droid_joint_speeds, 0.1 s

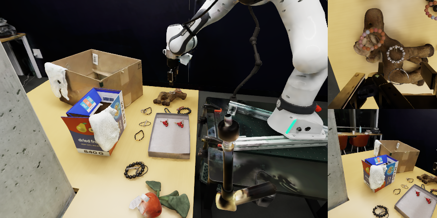R joints -36 41 6 -100 -7 141 -18, 573 -326 142, -1 1 -100, 13 99 1, 59. Camera 404 752 683, 17 -80 -57, -98 -21 0

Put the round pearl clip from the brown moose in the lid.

[-0.02, 0.17, 0.02, 0.03, -0.04, 0.16, -0.46, 0.33]
